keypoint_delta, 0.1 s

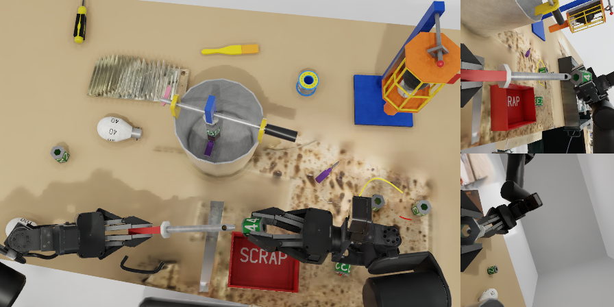R 48 865 113, -99 -1 15, 14 29 95, 28. L -163 951 119, 92 37 12, 5 18 -98, 12. Camera 1087, 0 96 27, 100 0 0

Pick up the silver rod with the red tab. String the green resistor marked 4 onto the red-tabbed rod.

R499500500504506527496490474 L500499501500498512501502488
